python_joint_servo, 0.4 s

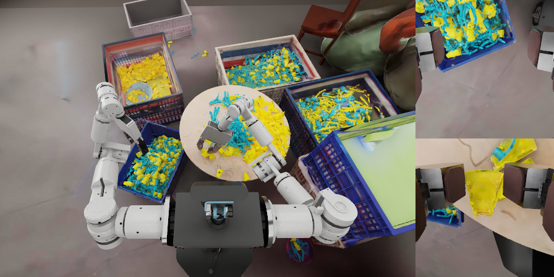R joints 159 -113 61 45 -144 100 61, 492 58 52, -2 33 -94, -32 -90 -31, 38. L joints -149 -74 114 -106 -70 148 -23, 438 430 221, -9 -2 -100, -67 -74 8, 102. Camera -102 27 1354, 46 1 -89, 0 -100 -1
right.servo_j([2.767, -1.974, 1.059, 0.785, -2.505, 1.748, 1.063])
right.gripper.move(0.038)
left.servo_j([-2.599, -1.286, 1.989, -1.858, -1.223, 2.581, -0.395])
left.gripper.move(0.102)

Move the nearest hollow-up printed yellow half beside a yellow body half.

right.servo_j([2.841, -2.015, 1.039, 0.571, -2.425, 1.578, 1.608])
right.gripper.move(0.037)
